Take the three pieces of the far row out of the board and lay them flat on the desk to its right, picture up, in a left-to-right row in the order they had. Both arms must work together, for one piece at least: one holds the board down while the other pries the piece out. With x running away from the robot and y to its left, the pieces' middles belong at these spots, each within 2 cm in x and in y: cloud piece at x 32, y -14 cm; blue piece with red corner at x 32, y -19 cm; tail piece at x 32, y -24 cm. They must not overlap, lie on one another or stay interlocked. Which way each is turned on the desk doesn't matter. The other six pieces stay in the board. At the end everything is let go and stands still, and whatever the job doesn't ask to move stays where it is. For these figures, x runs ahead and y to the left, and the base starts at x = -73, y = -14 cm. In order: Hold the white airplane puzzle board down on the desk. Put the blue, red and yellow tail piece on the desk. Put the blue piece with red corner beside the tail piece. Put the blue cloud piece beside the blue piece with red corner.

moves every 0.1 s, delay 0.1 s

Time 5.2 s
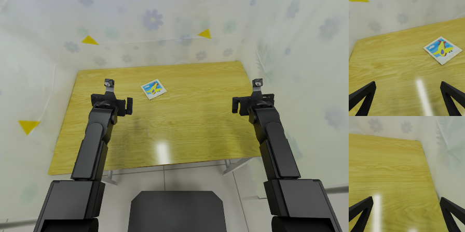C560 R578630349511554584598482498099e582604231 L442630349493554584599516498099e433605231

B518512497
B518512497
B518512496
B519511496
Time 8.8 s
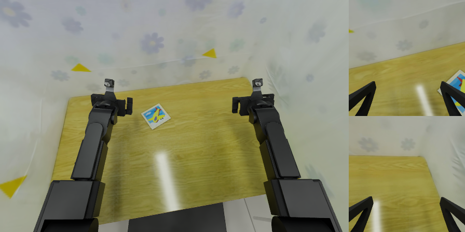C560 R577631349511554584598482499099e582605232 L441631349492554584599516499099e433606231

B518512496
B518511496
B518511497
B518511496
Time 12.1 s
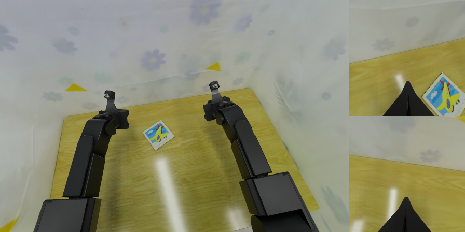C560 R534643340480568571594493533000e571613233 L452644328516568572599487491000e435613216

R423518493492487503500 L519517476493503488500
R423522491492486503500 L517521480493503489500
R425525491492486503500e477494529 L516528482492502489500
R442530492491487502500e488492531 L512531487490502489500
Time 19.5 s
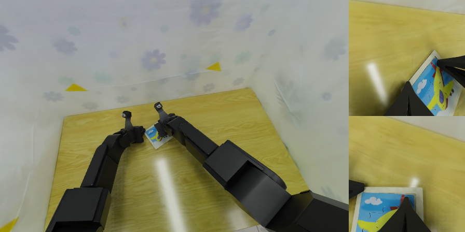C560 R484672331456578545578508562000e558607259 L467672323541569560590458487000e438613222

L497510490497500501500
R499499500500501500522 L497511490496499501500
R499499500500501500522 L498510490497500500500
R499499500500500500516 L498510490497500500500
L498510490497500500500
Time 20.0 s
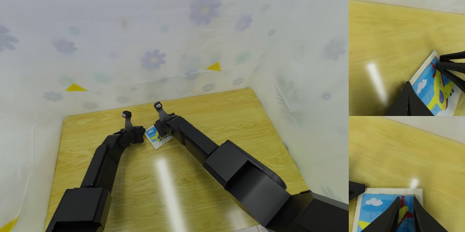C560 R484671331456578545578508562021e558607259 L467672323541569560590458487000e438613222

L498510490497500500500
L497510490497500501500
L497510490497499501500
R500503499 L498510490497500500500
R502505498499500500500 L498510490497500500500
R504507497498501499500 L498510490497500500500
R504508497 L498510490497500500500
R503507497 L497510490497499501500
R503508497 L498510490497499501500
R503508496 L498510490497500500500
R504508497 L498510490497500500500
R504508497e502499503 L498510490497500500500
R504508497 L498510490497500500500
R504506498 L497510490497500501500
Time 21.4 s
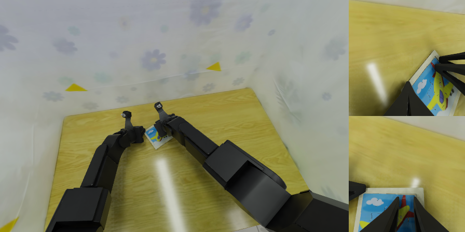C560 R484672330456578544579510561021e558607259 L467672323541569560590458487000e438613222

R505503501 L497510490497500501500
R505503501 L498510490497500500500
R504503501 L498510490497500500500
R503503500 L498510491497500500500
R502503499 L498510490497500500500
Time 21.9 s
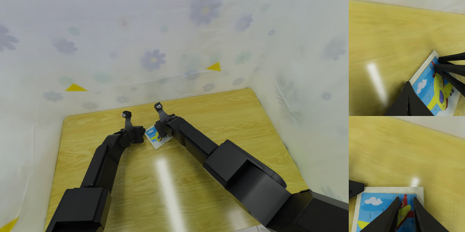C560 R484672330456578545579509561021e558606259 L467672323541569560590458487000e438613222

R502502499 L498510490497499500500
R502502499 L498510490497499500500
R502502499 L498510490497500500500
R502502499 L498510490497500500500
R501502499 L497510490497500501500
R501501499 L497510490497500501500
R501502499 L498510490497500500500
R501501499 L498510490497500500500
L498510490497500500500
L498510490497500500500
R499501498 L497510490496499500500
R497500496 L498510490496499501500
R496500497 L497510490497500501500
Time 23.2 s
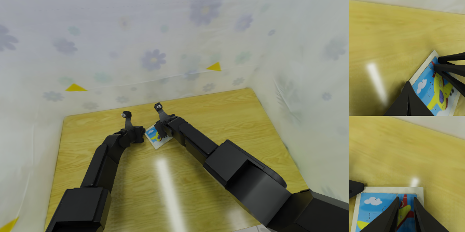C560 R484673330457578545579509561021e558606259 L468672323541569560590458487000e438613222

R495500496 L498510490
R494500494 L497510490497500500500
R493500494 L498510490497500500500
R491500493e499499502 L497510490497500501500
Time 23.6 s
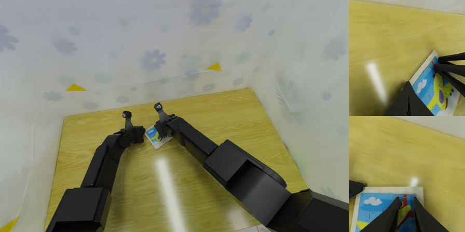C560 R484673330457578545579508561021e558606260 L468672323541569559590458487000e438613222

R491501493e499500502 L497510490497500500500
R493500493500497499500 L498510491497500500500
R495500495 L498510491497499500500
R494500495 L498510490497499500500
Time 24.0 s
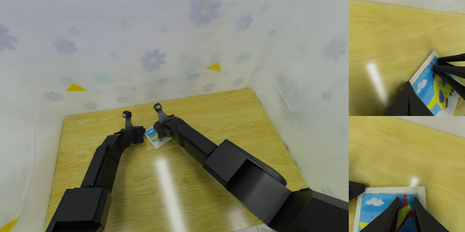C560 R484673330458579546580508559021e558606260 L468672323541569559590458487000e438613222

R494500495 L497510490497500501500
R494500495 L497510490497500501500
R494500495 L497510490497500500500
R494500495 L497510490497500500500
R494500495 L497510490497499501500
R493500495 L498510491497499501500
R493500494 L497510490497500500500
R492500494 L497510490497500500500
R491498495 L497510490497500501500
R489495496 L498510490497499501500
R491490502501498502500 L498510491497500500500
R492484509504498504500e504496509 L497510491497500500500
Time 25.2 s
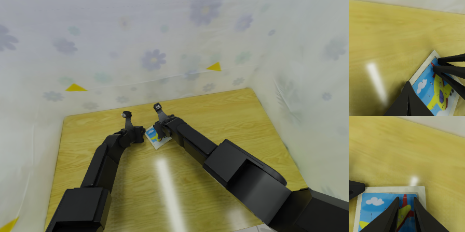C560 R484673330459579545580508560021e558606261 L468672323541569559590458487000e438613222

R494487508503499503479e504496508 L497510490497500501500
R495491506503498501479 L497510490497499501500
R490492503502498502492 L498510491497500500500
R490494501 L497510490497500500500
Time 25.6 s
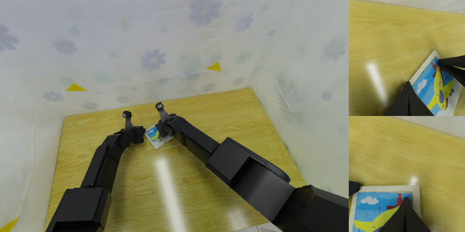C560 R486673331459579545580508560000e560605262 L468672323541569559590458487000e438613222

R490493502 L497510490497499501500
R491493502 L497510491497499501500
R491493502 L497510490497500500500
R491493502 L497510490497500500500
R491493502 L497510490497500501500
R491493502 L497510491497499501500
R492494502 L498510490497500500500
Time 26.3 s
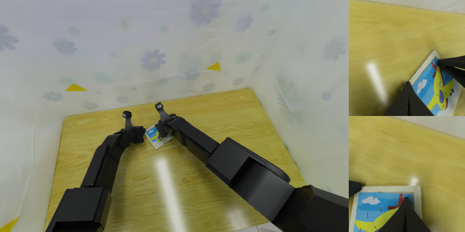C560 R485672331458579545579508560000e560605262 L468673323541569559590458487000e438613222

R492494502 L497510491497500500500
R494495501 L497510491497500501500
R496497501 L497510490497499501500
R497498500 L497510490497500500500
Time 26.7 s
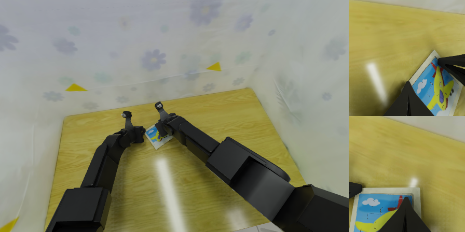C560 R485672331457578546579508560000e560605262 L468673323541569559590458487000e438613222

R497498500 L497510490497500500500
R497499500 L497510491497499501500
R497499500 L498510490497499501500
R497499500 L497510491497500500500
R498499500 L497510491497500500500
R497499500 L497510491497500501500
R498499500 L497510491497499501500
L498510491497500500500
L497510490497500500500
L497510490497499501500
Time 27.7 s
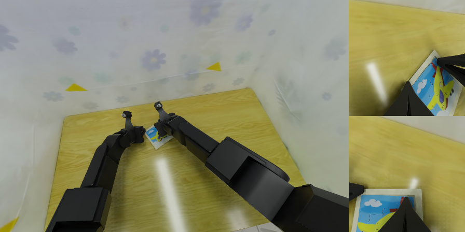C560 R484671331457578546579508561000e560605262 L468673323541569559590458487000e438613222

R501500500499501500519 L497510491497499501500
R500500500500501500519 L497510491497500500500
R499499500500500500514 L497510491497500500500
L497510491497499501500
L497510491497499501500
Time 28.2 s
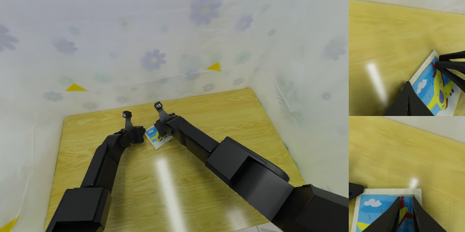C560 R484671331457578546579508561018e560605262 L468673323541569559590458487000e438613222

L497510490497500500500
L497510491497500500500
R502503499 L497510491497499501500
R503505499499500499500 L497510490497499501500
R505508498 L497510491497500500500
R506509498499501498500 L497510490497500500500
R506508498 L497510491497499501500
R505508498 L497510491497499501500
R505508498 L497510491497500500500
R505508498 L497510491497500500500
R505508498 L497510490497500501500
R505508498 L497510491497499501500
R504506498 L498510490497500500500
R502504499 L497510490497500500500
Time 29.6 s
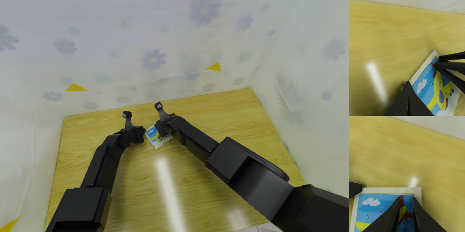C560 R485673331458579545579508560018e559605262 L468673323541569559590458487000e438613222

R502502499 L497510491497499501500
R502503499 L497510490497499501500
R501502499 L497510490497500500500
R502502499 L497510490497500500500
R501502499 L497510491497499501500
R501502499 L497510491497499501500
R501502499 L497510490497500500500
R501502499 L497510490497500500500
R501502499 L497510491497499501500
R501502499 L497510491497499501500
R501502500 L497510490497500500500
L497510490497500500500
R499502498 L497510490497499501500
R497502496 L497510491497499501500
R496502495 L497510491497500500500
R494501495 L497510491497500500500
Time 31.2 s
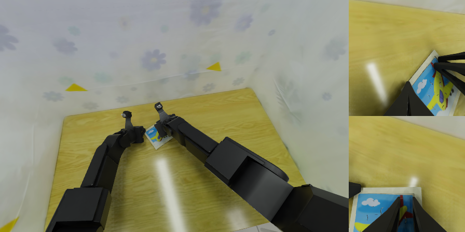C560 R485673331459579546580507560018e559605262 L468673323541569559590458487000e438613222

R494501494 L497510491497499501500
R493501493 L497510490497499501500
R493501493 L497510490497500500500
R493501493 L497510490497500500500
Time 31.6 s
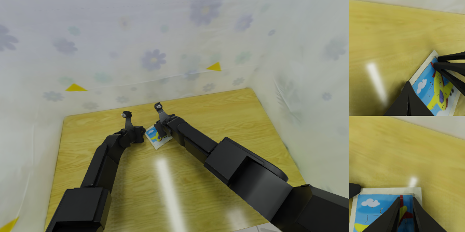C560 R485673331459579546580507559018e559605262 L468673323541569559590458487000e438613222

R493501493 L497510491497499501500
R493501493 L497510491497499501500
R494501493 L497510491497500500500
R495501494 L497510490497500500500
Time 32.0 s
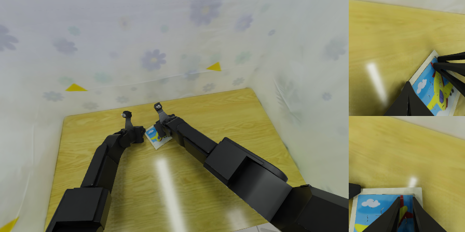C560 R485673331460579546580506559018e559605262 L468673323541569559590458487000e438613222

R495501494 L497510491497499501500
R495501494 L497510491497499501500
R495501492499499501506 L497510491497500500500
R495501490499499501506 L497510490497500500500
R495502491 L497510491497499501500
R496502493 L498510491497499501500
R496502493 L497510491497500501500
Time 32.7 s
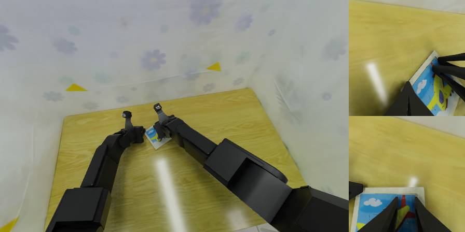C560 R484673330459579546580507559024e558605261 L468673323541569559590458487000e438613222

R496501494 L497510491497500500500
R496501494 L497510491497499501500
R496501494 L497510491497499501500
R496502494 L497510491497500500500
R496501494 L497510490497500500500
R497502493 L497510491497499501500
R498503492 L498510491497499501500
R497502492501499497500 L497510491497500500500
R497503491504499494500 L497509491497500500500
R495502492505499493500 L497510491497499501500
R495502491505499492500 L497510491497499501500
R495502491505499491500 L497510491497499501500
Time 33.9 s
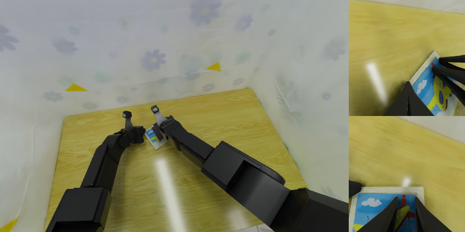C560 R484673330467578553581495559025e557606261 L468673323541569559590458487000e438613222

R494502491505499491500 L497510491497499500500
R494503490506498491500e492499502 L497510491497500500500
R493503491506498491500e491498504 L497510491497499501500
R496503495503497494495 L497510491497499501500
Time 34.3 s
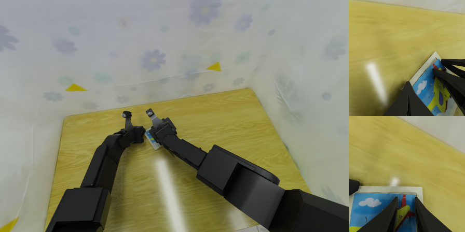C560 R484672329478576561580477556025e554606260 L468672323542569559590458487000e438613222

R498504498499498499495 L498510491497499500500
R499503498498498500495 L498510491497499500500
R498503497498498500493 L498510491497499501500
R498503497498498500495 L498510491497499500500
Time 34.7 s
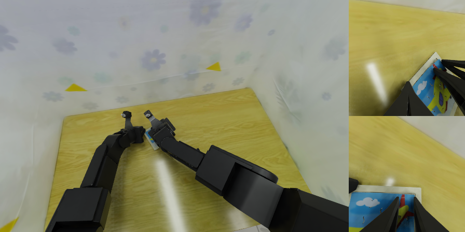C560 R484672329481575563578473556020e553605261 L468673323541569559590458487000e438613222

R498503496498498500493 L498510491497500500500
R497503496498498501495 L498510491497500501500
R497503496498498501495 L498510491497499501500
R497503496498498501507 L498510491497499500500
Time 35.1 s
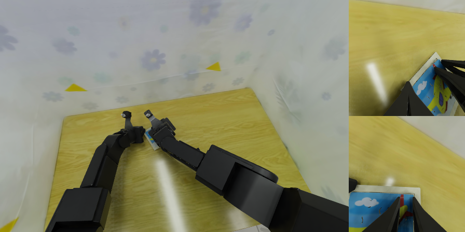C560 R484672329481575563578473556018e553605261 L467673323541569559590458487000e438613222

R498503496 L498509491497500500500
R498503496 L498510491497499500500
R498503497 L498510491497499501500
R500503499 L498509491497499500500
R502502501 L499509491
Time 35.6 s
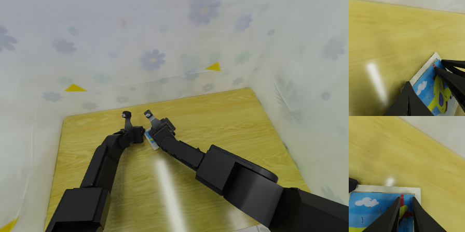C560 R484672329480575563578473557018e553605261 L467673323541569559590458487000e438613222

R505501503 L499510491497500500500
R507500505 L499509491
R507498505 L499510491497499500500
R505495505 L499510491497499500500
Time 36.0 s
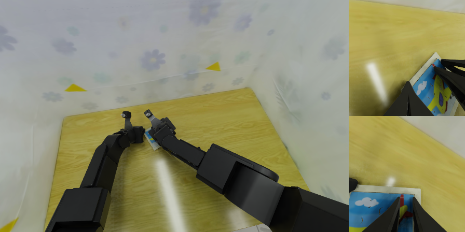C560 R484672329479576562577474558018e554605262 L467673323541569559590458487000e438613222

R505492505 L499510491497500500500
R505488506 L499510491
R506483509 L499510491497499500500
R507480511e514495510 L499510491497499500500
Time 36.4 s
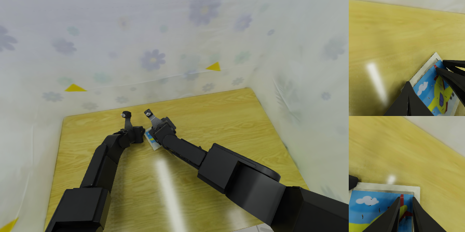C560 R485670329479578559577475559018e555605262 L467673323541569559590458487000e438613222

R507485511e512495510 L499509491497499500500
R509488515504500499500 L499510491497500500500
R509488517504502500500 L499509491
R508488516503501500500 L498510491497499501500
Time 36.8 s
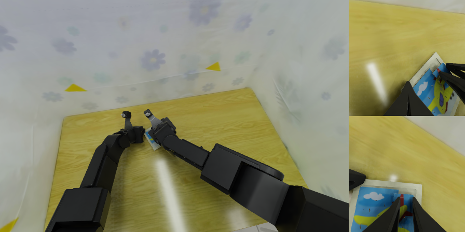C560 R485670327479578558577476560018e557605263 L467673323541569559590458487000e438613222

R507489515 L498510491497499501500
R507489516504501500500 L499510491497500500500
R507492513 L499510491497500500500
R504497505 L499510491497499500500
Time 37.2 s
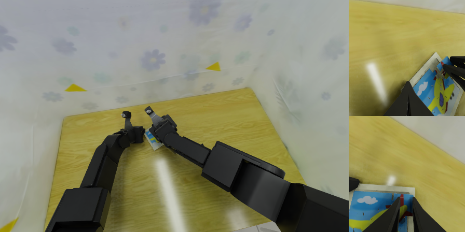C560 R486667330479577560577475559017e557604264 L467673323541569559590458487000e438613222

R502499502 L498510491497499500500
R501499502 L499510491497499500500
R501499502 L499510491497499500500
R501499502 L499510491497499500500
R501499502 L499510491497499500500
L499510491497499500500
L499510491497499500500
L498510491497499500500
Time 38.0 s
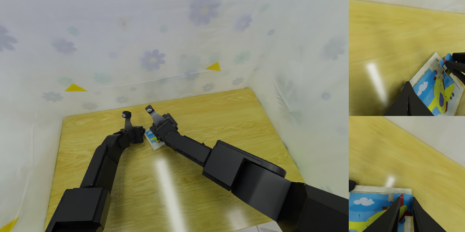C560 R486667331479577561577474558017e559604264 L467673323541569559590458487000e438613222

L499510491497499500500
R513500501499506503500 L499506494497499500500
R526500503498511506500 L499502496497499500500
R548502502497514507500 L498494497
R561508497496514506500 L497486499
R567509496497514506500 L498487500
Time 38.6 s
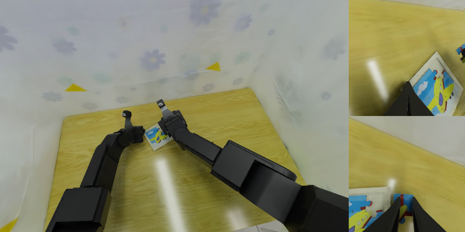C560 R499664335483576563586481547017e566605262 L467672322541572556590458488000e438613222

R564507499498515507500 L499489502
R560506499497514508500 L498490504
R560508499497514507500 L499490505
R558510499498514506500 L499486504506510504500
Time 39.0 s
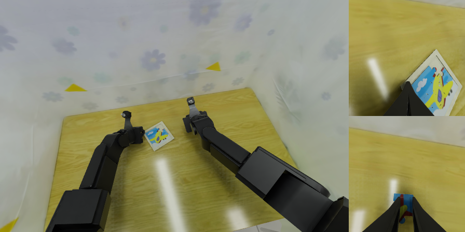C560 R525666337489576564595490528017e580605254 L467672321541573555590458489000e437613221

R552514497497514507500 L500484503509521509500
R534517494497511505500e506505482 L494482502509525513518
R524519493497507503500e499505486 L491478506510524514518
R511521491496504502500 L501474512512525513514
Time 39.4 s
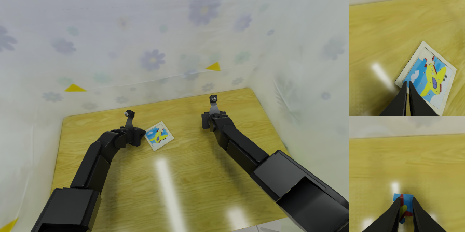C560 R543667340493575566599499512017e588605249 L468668319548573549587469462010e430611223

R506522489496502500500 L509477512511525511500
R499520488496501500500 L512488511510525512500
R498518488496501500500 L512497512510525512500
R496516489497500501514 L509502510507520509500
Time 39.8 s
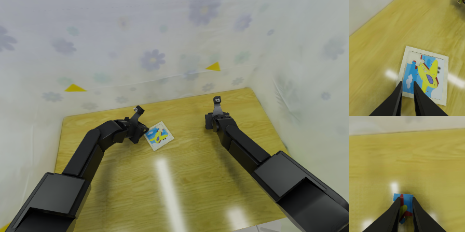C560 R547669340495575566599498510017e588605249 L473662321553574541570490429017e422607231

R494514490497500501507 L502508508504514508500
R495511489496501501500 L502513506502507506500
R494507490497501501500 L506515507500501503500
R493502491 L507512506
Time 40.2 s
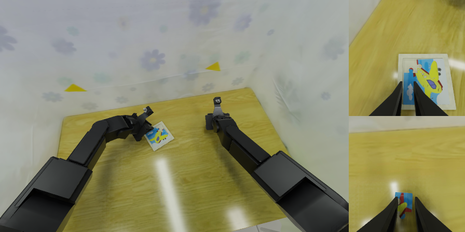C560 R547670340495575565599498510025e588605248 L477665323553576537557500418017e420605240

R493497491 L510508505
R498487485 L504503506
R505479478 L499500506
R523474466500499500500 L498499505
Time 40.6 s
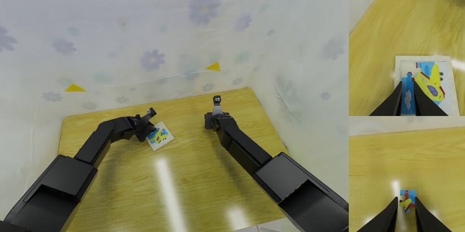C560 R546666337494577564600500510024e590605246 L479668323553577536557499418017e422605242

R533471459 L498499505
R535473455500499500500 L499499505
R530476457 L498499505
R521488467500499502500 L499500503
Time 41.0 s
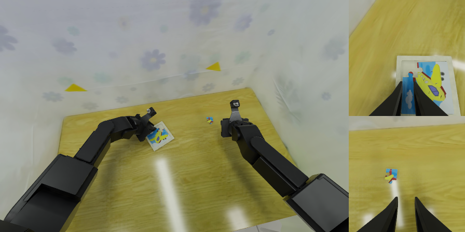C560 R561653322495577564599498511024e605601232 L479667324553577536557500418017e422605242

R514499474 L499501501
R506505484
R502506489
R499504494
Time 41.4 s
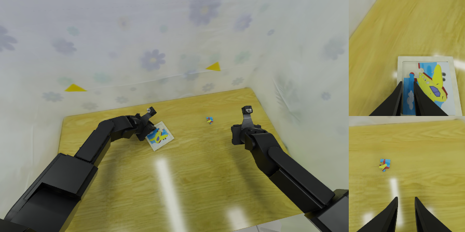C560 R565652317494576564599499511024e611598225 L479668324553577536557500418017e422605242

R499505494
R499505494
R500505494
R499505494
R499503496
R499502499
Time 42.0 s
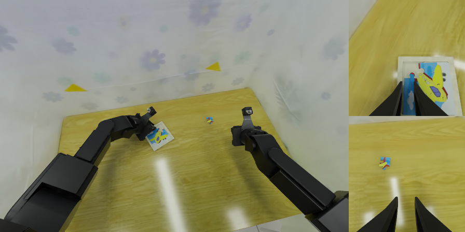C560 R565653315493577563599499511024e611598225 L479668325553577536557500418017e422605243

hold
hold
L503503500
L507507499
L510508500
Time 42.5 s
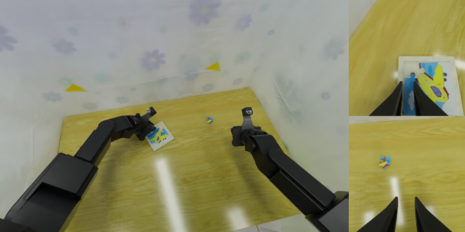C560 R565653315493577563599500511024e611598224 L479668325552577537557501418017e423605243

L513507500
L511504501
L508504502
L507505502
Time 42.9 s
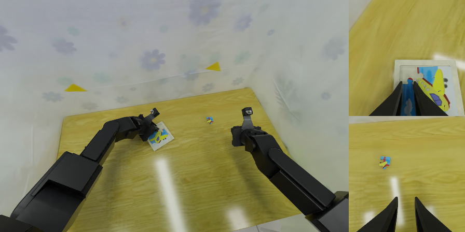C560 R565653315493577563599500511024e611598224 L482671325552577537557500418017e425605244

L508505501
L508505500
L506506499
L504504500
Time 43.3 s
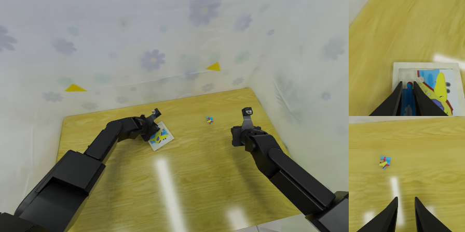C560 R565653315493577563599500511024e611598224 L483672326552577537557500418017e426606246

L503502500
L503501499
L503501498
L503501499
L503501499
L502501499
